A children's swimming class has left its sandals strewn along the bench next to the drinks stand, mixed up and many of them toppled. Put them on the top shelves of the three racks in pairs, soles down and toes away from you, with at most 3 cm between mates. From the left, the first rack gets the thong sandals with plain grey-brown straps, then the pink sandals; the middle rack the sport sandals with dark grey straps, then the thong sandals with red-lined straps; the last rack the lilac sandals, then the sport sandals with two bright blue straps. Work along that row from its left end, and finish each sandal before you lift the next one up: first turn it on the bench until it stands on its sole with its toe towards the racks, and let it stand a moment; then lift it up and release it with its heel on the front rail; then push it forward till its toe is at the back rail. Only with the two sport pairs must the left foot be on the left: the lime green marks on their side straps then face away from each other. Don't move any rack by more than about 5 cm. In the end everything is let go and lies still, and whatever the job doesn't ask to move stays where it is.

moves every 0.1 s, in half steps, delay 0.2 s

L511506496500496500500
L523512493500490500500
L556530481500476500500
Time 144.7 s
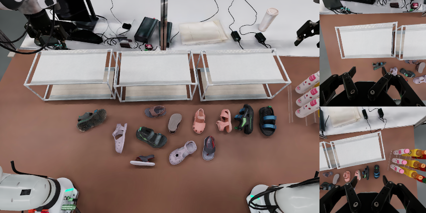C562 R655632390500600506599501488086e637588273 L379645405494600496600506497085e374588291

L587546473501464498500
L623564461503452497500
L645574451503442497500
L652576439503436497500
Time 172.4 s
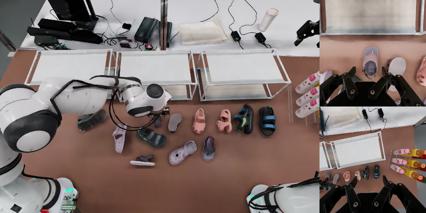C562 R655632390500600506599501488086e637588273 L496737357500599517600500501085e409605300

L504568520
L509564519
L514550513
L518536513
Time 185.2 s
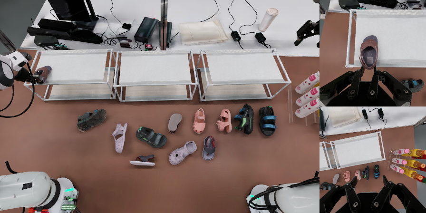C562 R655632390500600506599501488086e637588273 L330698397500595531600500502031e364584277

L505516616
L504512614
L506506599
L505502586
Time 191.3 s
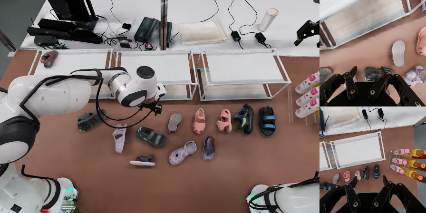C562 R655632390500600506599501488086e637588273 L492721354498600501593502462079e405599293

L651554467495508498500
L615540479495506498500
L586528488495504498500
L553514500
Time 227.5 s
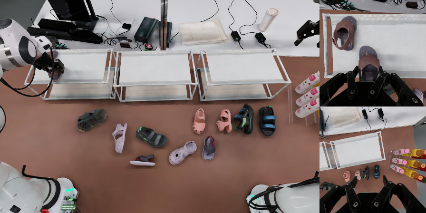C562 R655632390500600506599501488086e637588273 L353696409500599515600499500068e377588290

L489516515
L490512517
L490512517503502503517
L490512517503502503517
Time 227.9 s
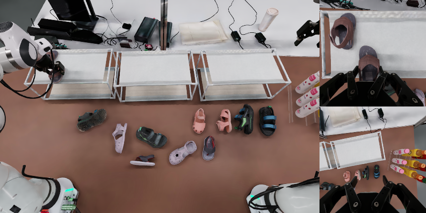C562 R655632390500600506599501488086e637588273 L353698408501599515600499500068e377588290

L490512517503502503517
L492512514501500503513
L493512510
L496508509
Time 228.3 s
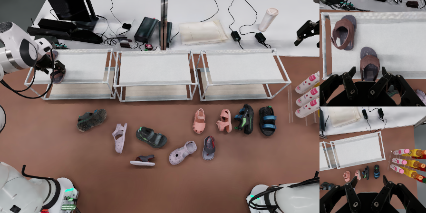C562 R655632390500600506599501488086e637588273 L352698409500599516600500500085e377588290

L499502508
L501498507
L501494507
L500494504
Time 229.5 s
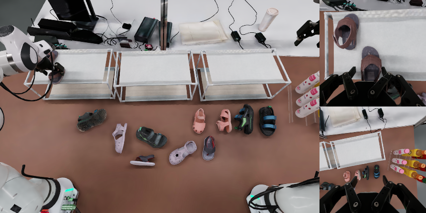C562 R655632390500600506599501488086e637588273 L348699405495598519600505500085e374587285

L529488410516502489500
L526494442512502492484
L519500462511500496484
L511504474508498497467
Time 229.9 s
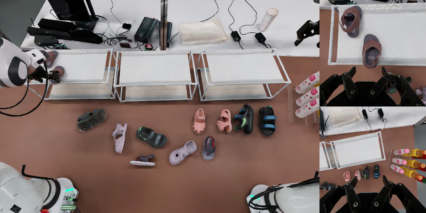C562 R655632390500600506599501488086e637588273 L349697393499597525600501500084e365582272

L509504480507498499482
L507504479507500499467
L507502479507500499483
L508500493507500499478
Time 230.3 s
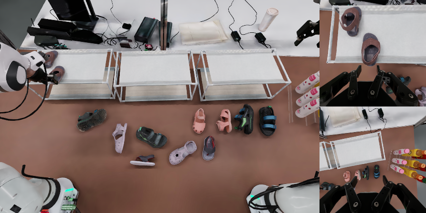C562 R655632390500600506599501488086e637588273 L350697392499596528600501501051e363582269

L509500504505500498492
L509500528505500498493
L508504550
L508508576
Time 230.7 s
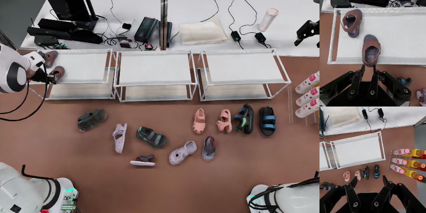C562 R655632390500600506599501488086e637588273 L349697394499595530600501501028e364582270

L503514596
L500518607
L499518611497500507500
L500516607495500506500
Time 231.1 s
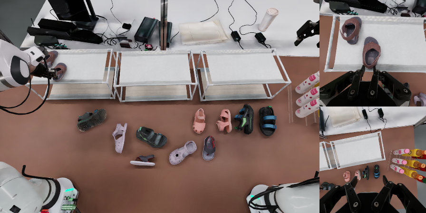C562 R655632390500600506599501488086e637588273 L350696405502594533600498502028e370584279

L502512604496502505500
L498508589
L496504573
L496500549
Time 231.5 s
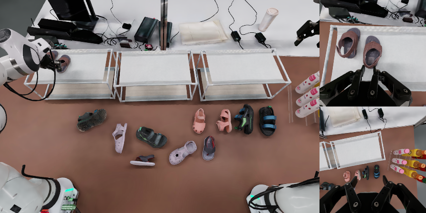C562 R655632390500600506599501488086e637588273 L351698420500595532600500502028e378590292

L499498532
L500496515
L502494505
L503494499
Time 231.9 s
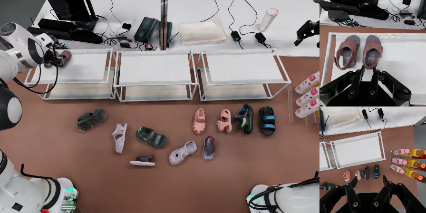C562 R655632390500600506599501488086e637588273 L350699427499595532600501501028e381594299

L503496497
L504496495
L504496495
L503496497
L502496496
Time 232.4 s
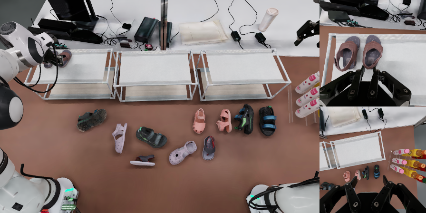C562 R655632390500600506599501488086e637588273 L350699427499595531600501501028e381594300

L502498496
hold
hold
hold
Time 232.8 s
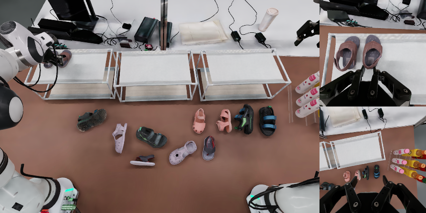C562 R655632390500600506599501488086e637588273 L350699427499595531600500501028e380594299

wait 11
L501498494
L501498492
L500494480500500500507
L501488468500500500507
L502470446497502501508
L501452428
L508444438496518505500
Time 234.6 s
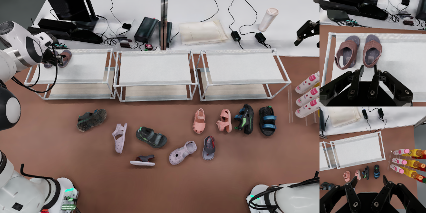C562 R655632390500600506599501488086e637588273 L350697425501595531600499501035e379592296

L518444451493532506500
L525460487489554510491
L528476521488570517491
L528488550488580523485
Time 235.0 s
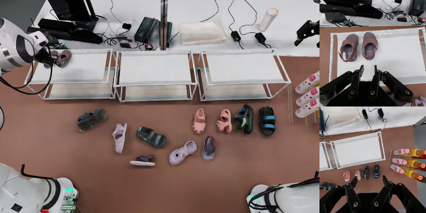C562 R655632390500600506599501488086e637588273 L353689417505596528599499486036e376588290

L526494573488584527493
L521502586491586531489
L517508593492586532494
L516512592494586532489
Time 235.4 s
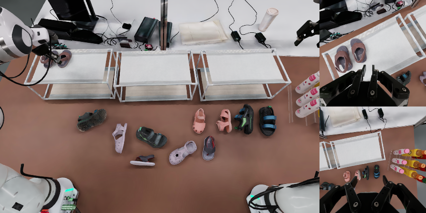C562 R655632390500600506599501488086e637588273 L360684421508597522583505444021e376590293

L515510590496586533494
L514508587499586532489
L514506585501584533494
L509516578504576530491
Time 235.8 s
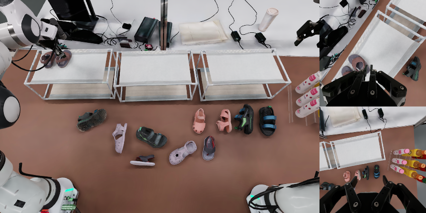C562 R655632390500600506599501488086e637588273 L366682432506598519547513413009e379595302

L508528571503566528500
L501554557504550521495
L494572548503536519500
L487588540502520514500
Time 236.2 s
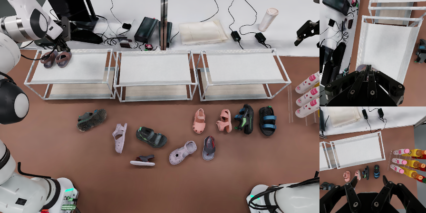C562 R655632390500600506599501488086e637588273 L370683439504598519511519402001e380600307

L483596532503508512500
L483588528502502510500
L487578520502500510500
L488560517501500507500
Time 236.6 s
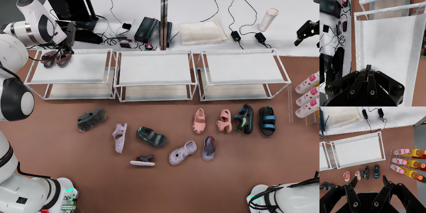C562 R655632390500600506599501488086e637588273 L370693442503598520502520402000e380603311

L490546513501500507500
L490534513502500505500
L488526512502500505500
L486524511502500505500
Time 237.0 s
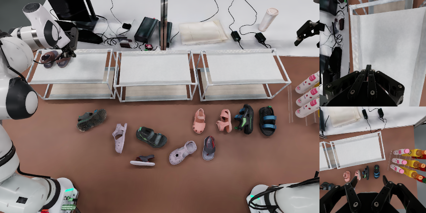C562 R655632390500600506599501488086e637588273 L370698443502598519501519402000e380605313

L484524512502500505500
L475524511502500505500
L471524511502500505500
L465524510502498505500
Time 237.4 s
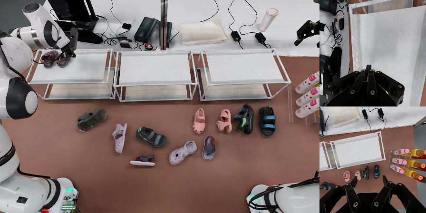C562 R655632390500600506599501488086e637588273 L369698443502598519501519402000e380605313

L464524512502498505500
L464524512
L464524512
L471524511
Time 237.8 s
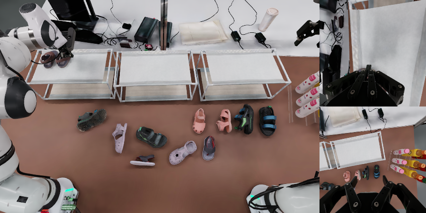C562 R655632390500600506599501488086e637588273 L364698442502598519501519402000e379605313

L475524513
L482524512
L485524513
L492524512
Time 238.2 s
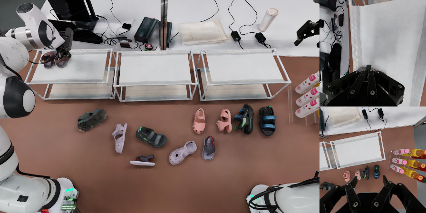C562 R655632390500600506599501488086e637588273 L362698442502598519501519402000e378605313

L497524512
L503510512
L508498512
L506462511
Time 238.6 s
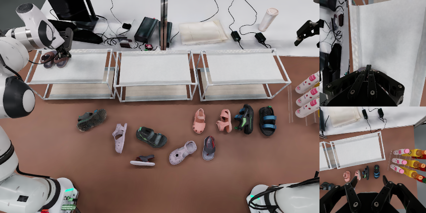C562 R655632390500600506599501488086e637588273 L363698442502598519501519402000e378605313

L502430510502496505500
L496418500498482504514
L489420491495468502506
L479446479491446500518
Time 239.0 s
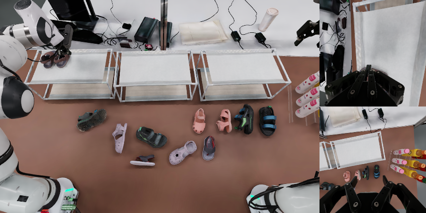C562 R655632390500600506599501488086e637588273 L365690444503598521501521402000e377603312

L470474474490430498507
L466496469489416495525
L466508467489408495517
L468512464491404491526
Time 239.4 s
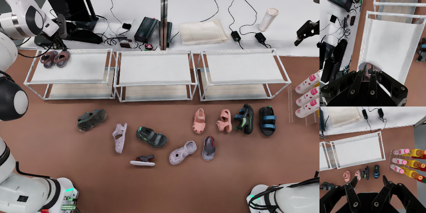C562 R655632390500600506599501488086e637588273 L363680440503598518531516406019e377601309

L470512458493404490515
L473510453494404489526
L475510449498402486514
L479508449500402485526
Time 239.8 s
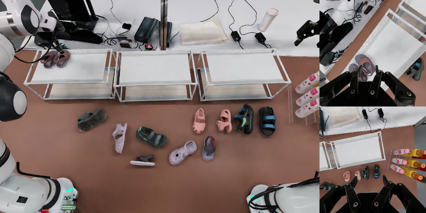C562 R655632390500600506599501488086e637588273 L358680435501599515571510431046e377599307

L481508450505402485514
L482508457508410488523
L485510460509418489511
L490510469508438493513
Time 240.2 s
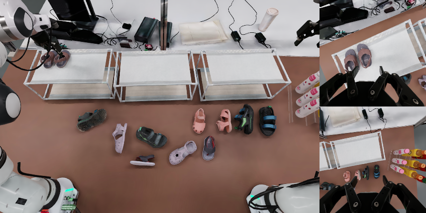C562 R655632390500600506599501488086e637588273 L354679429502599516596503471072e376595301

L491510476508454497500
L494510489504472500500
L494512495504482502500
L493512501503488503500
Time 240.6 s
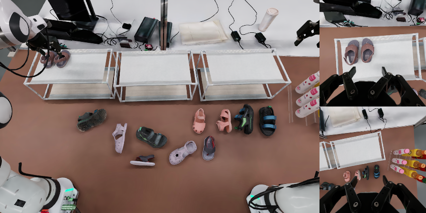C562 R655632390500600506599501488086e637588273 L354679425503598519600498496085e376592296

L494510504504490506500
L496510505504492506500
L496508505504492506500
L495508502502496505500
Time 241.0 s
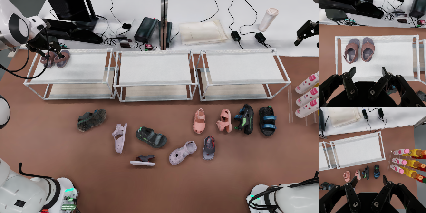C562 R655632390500600506599501488086e637588273 L353679424502598519600498499085e376591295

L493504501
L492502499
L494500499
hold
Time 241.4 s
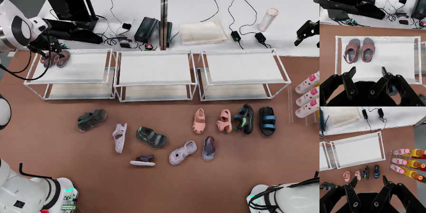C562 R655632390500600506599501488086e637588273 L353680425500598520600499501085e376591295

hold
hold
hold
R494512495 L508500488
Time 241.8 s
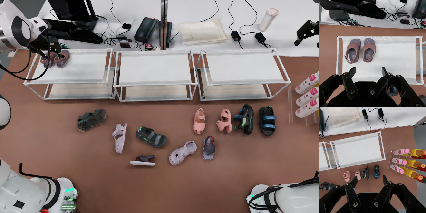C562 R655632390500600506599501488086e637587273 L353680425500598520600500501085e376591295

R486524492503500499500 L515502476498500499500
R467560476504498500500 L538506440494500499500
R446592463507496499500 L556510409492500499500
R424626440510496498500 L579514373490500498500
R411646421511496496500 L593516346491502496500
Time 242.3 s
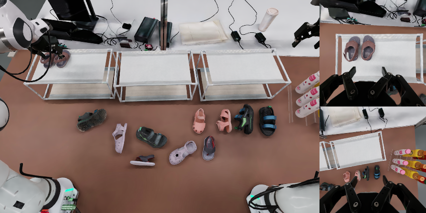C562 R652638391500600507599501489086e636587270 L356681419498598518600502501085e376589290

R404658407513496495495 L600516330490502493500
R407662399514496493495 L603514323490502493500
R411660399515498491493 L603512323490502493500
R417658402515498491500 L603512325490502493500
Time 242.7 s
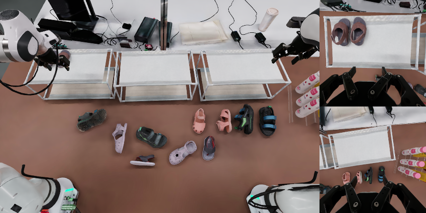C562 R638660384499599511600502493081e634584259 L370685397497599510600503501085e371583276

R420656405517496492500 L597510327489502495500
R420654409517496492500 L593510327488500497500
R423652413517496492500 L580506345489500500500
R422650415516496494500 L568502362489500500500
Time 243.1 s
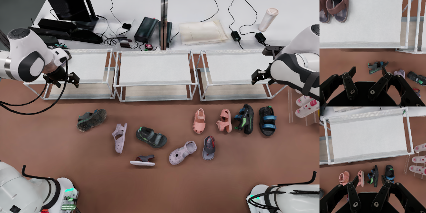C562 R624685373501598517600500495078e632583250 L386689372500600505600500500085e363581259

R420648418516496494495 L545498400492500499500
R421646421516496494495 L527494429
R427634432513496495494 L510490463
R431626443510496498500 L502488481
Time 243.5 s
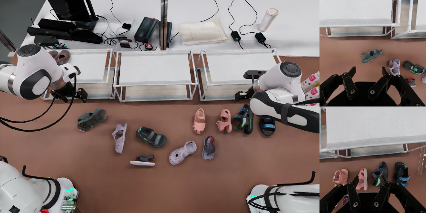C562 R611708362503597525600498497073e629583250 L396691355500600501600500498085e358581249

R449596462507498499500 L497486492
R469570477 L497486497
R486540492 L497486497
R495518498 L497486497
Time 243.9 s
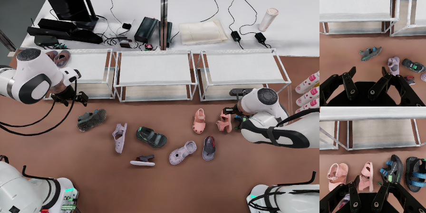C562 R602724354504596529600496499072e627583256 L396692353501600500600499498085e356582247

R497506501 L496486498
L497486501
L496488505
L495492506
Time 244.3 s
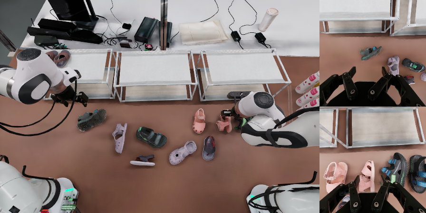C562 R602727353504596528600496499072e627584259 L397691352501600500600499499085e356582246

L498496505
hold
hold
L502504501
